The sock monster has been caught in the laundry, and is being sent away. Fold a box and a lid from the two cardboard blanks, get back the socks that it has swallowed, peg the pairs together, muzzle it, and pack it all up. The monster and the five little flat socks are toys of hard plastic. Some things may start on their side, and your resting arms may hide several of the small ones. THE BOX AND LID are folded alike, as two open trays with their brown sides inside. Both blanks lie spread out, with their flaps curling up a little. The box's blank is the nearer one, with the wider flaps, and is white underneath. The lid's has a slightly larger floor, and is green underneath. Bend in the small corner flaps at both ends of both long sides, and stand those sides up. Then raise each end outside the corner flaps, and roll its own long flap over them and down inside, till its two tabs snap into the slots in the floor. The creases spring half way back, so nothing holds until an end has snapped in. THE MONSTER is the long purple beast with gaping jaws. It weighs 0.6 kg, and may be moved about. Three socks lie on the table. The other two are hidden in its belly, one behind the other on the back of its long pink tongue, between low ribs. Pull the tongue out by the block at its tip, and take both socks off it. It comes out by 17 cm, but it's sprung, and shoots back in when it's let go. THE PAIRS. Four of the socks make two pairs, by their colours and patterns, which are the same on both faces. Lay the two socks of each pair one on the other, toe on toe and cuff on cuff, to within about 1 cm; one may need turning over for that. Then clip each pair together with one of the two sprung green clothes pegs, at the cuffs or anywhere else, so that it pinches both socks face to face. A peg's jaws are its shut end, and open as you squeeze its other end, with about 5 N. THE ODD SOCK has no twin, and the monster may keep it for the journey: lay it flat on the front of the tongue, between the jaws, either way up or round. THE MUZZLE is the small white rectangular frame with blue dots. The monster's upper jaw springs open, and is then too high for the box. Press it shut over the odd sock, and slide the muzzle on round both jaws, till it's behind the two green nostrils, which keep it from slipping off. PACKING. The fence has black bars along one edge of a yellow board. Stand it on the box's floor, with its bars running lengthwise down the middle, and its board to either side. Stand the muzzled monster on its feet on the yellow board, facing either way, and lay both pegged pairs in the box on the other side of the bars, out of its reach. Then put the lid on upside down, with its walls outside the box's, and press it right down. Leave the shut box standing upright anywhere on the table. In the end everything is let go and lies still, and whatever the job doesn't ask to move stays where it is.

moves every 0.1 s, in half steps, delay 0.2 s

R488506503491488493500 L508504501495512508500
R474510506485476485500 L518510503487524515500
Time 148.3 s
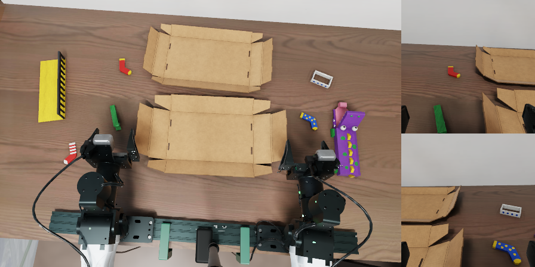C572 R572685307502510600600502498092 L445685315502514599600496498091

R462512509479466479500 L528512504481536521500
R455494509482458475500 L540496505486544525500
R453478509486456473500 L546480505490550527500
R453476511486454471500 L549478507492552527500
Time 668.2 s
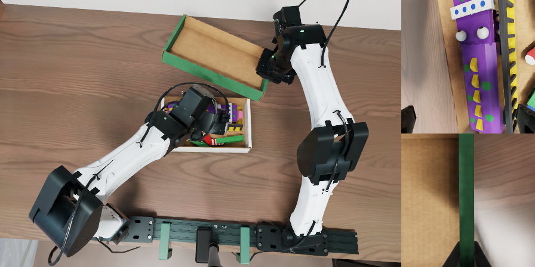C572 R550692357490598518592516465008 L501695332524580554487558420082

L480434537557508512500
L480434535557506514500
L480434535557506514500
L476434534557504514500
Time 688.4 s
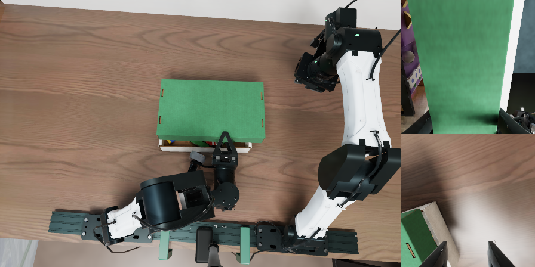C572 R571681347489598518592517464031 L520697316503500600498400500043

L470502504493496488500
L470494506495494484500
L470496506495494484500
L472496506495494486500
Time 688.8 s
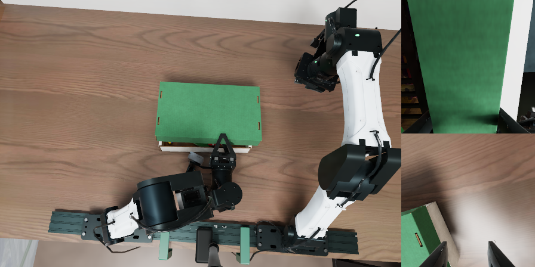C572 R571681347489598518592517464031 L518701315503505600503400505043

L476496506497496488500
L480492505499496490500
L482494505500496494500
L482492505500496494500
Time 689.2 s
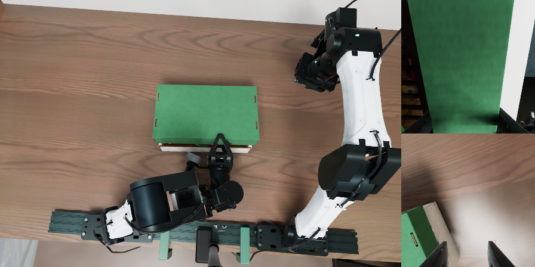C572 R571681347489598518592517464031 L516702315502507600499400507043

L482492505
L482492505
L482492505
L482492505
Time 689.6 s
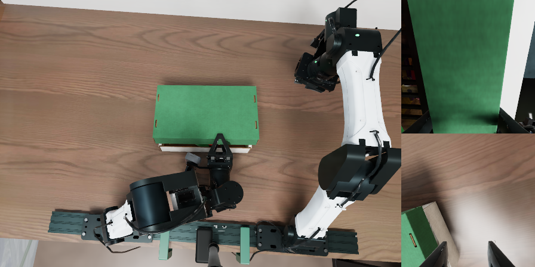C572 R571681347489598518592517464031 L516702315502507600497400507043

L486494505
L492498503
hold
hold
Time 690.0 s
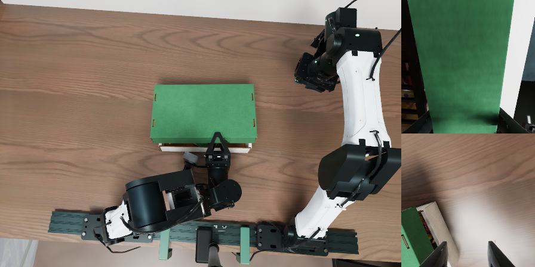C572 R571681347489598518592517464031 L515701316501507600495400507043

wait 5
L498510498
L498518498
L498528498
L498538498
L498540494
L501532492
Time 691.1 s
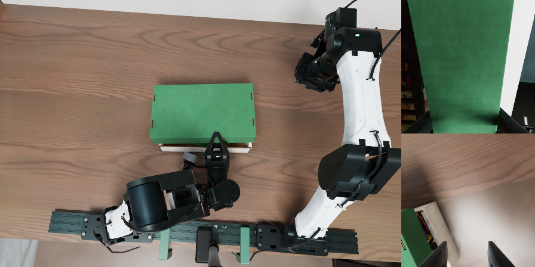C572 R571681347489598518592517464031 L514701316501507600493400507043

L505524490
L509520487
L511516487
L515516483
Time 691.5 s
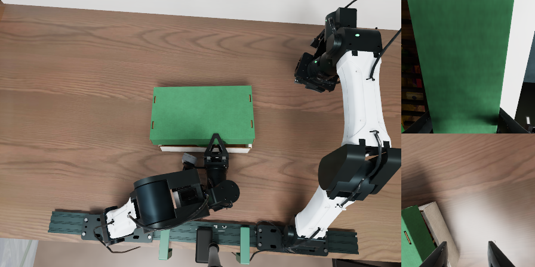C572 R571681347489598518592517464031 L514704316500507600494400507043

L517512483
L519510483
L517516487500500502500
L515520489500500506500
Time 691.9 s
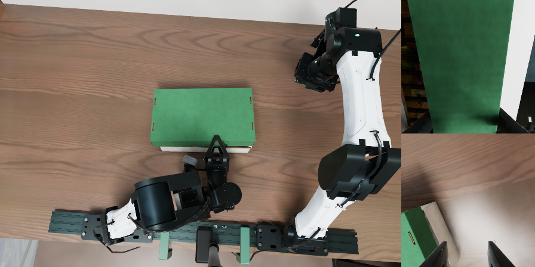C572 R571681347489598518592517464031 L514705314500508600495400508043

L511524491501500508500
L508528493501500510500
L508524493501500510500
L508522493501500510500
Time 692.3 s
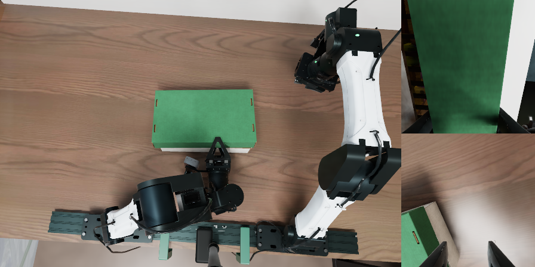C572 R571681347489598518592517464031 L515706314500508600495400508043

L508520493501502512500
L508520493501502512500
L508518493499502512500
L508518493499502512500
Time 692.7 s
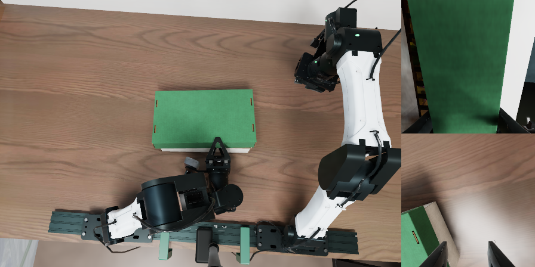C572 R571681347489598518592517464031 L515706314500507600494400507043

L508518493499502512500
L508516493499502512500
L508518493499502512500
L508516493499502510500
L508516493499502510500
L508516493499502510500
L508516493499502512500
L508516493499502512500
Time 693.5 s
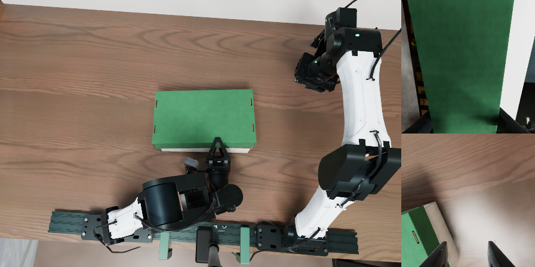C572 R571681347489598518592517464031 L515707314500507600494400507043

L508516493499502512500
L508516493499502512500
L506516494499502510500
L506516494499502510500
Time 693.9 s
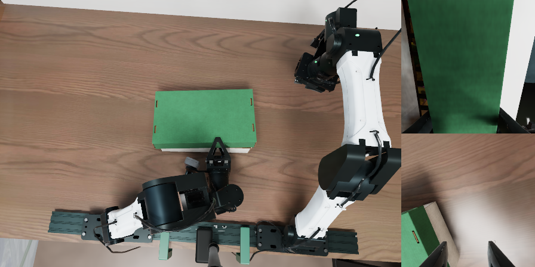C572 R571681347489598518592517464031 L515707314499507600494400507043

L505516492499502510500
L505516492499502510500
L506516494499502510500
L505516492499504510500
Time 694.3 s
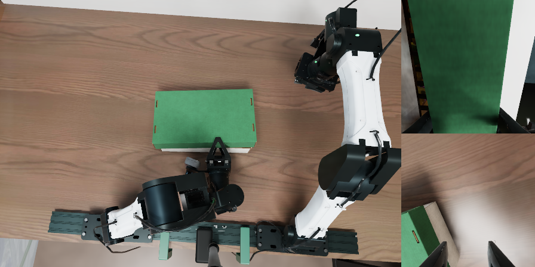C572 R571681347489598518592517464031 L515707314499507600494400507043

L505516492499504510500
L505516492499504510500
L505516492499504512500
L505516492499504512500
L510514493499504512500
L514512493499504512500
L516514493499504512500
L520516493499504510500
L517516491499504510500
L515516491499504510500
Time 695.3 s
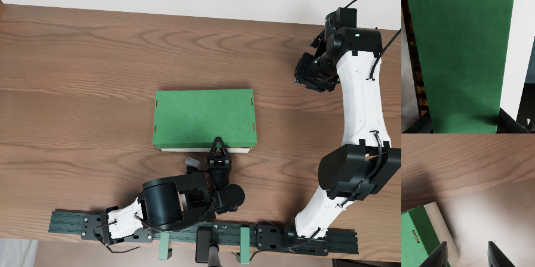C572 R571681347489598518592517464031 L516706314499507600494400507043

L513518491499504510500
L511518491499504508500
L510516493501504508500
L510514493500504506500
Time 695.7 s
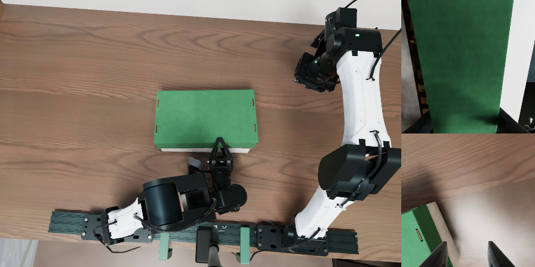C572 R571681347489598518592517464031 L516707314499507600497400507043

L510514493499504508500
L510514493498504506500
L510512493
L510514493
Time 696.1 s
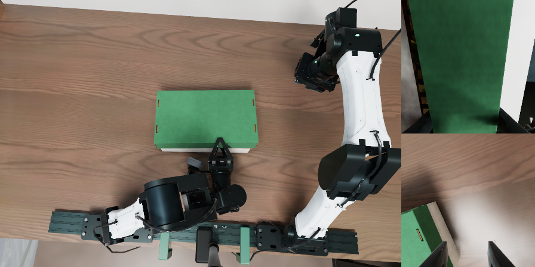C572 R571681347489598518592517464031 L517707314499507600497400507043

L510514493498504504500
R482504499506484502500 L508508495498504506490
R462508497510470503500 L506500496
R445510494514458505494 L504494498498504504516
R435508492516450507494 L500486500500504502516
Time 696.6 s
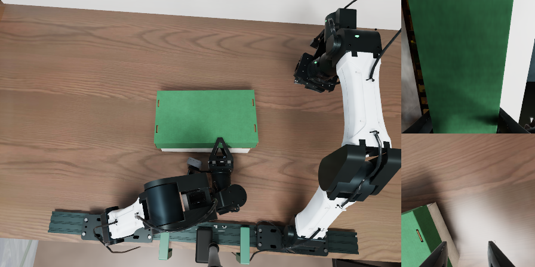C572 R571682347489597520593517466031 L517707314499507600497400507043

R429508493518446507493 L501490486500504502512
R427510491519444509500 L500500472498504506500
R427510491517444509495 L501500462
R427510491517444509500 L501498456
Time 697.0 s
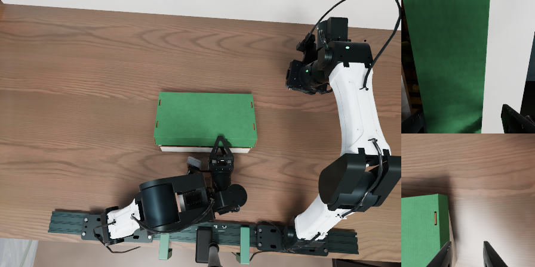C572 R564684347482595526597522489023 L516705313499507600499400507057

R427510491519444509495 L491488458501506492500
R427510489519444509500 L481474461503510488500
R427508489519444509494 L464452468501518490500
R427506491519444509500 L454442473502526496500
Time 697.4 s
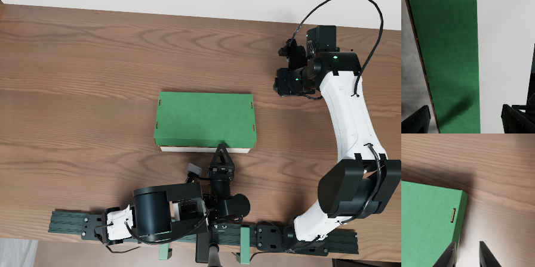C572 R555686346471591528596525515017 L516705307502508600503400508058

R443504492513458507500 L471456482500524502500
R443504490515458507500 L477460482501530508500
R441506492516456507500 L474456478501536508500
R449506489512464505500 L481460481500530504500
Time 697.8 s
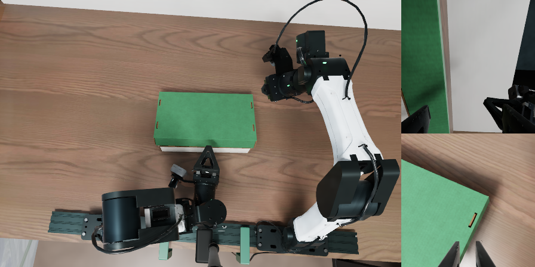C572 R547687345462588528589526538013 L508697304511507599498400507058

R445506490513460507495 L499478488500522504500
R439506490515456509495 L512502493501514508500
R431508489519448509500 L510508495501510508500
R427514487519444509500 L508506495500506506500
